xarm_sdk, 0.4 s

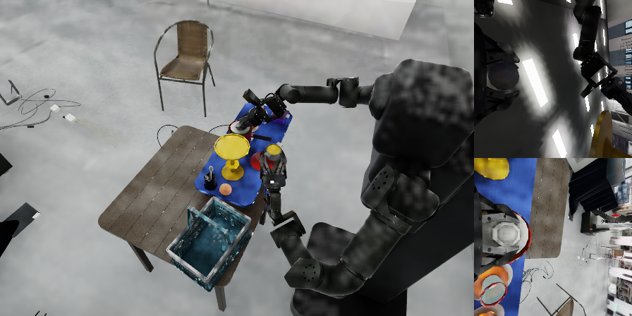R 626 -210 252, 75 10 -65, 13 -99 0, 44. L 384 63 424, 31 -70 65, 91 41 0, 52. Camera 228 750 1192, 26 -60 -75, -92 -39 0
right.set_servo_cartesian([626.2, -210.1, 252.4, 179.9, -49.5, 7.4])
right.set_gripper_position(350)
left.set_servo_cartesian([384.4, 63.4, 423.7, 0.2, 49.8, -65.6])
left.set_gripper_position(415)

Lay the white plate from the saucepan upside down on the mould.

right.set_servo_cartesian([596.0, -182.3, 317.8, 180.2, -50.0, 13.9])
right.set_gripper_position(0)
left.set_servo_cartesian([384.5, 63.6, 423.7, 0.2, 49.7, -65.6])
left.set_gripper_position(84)
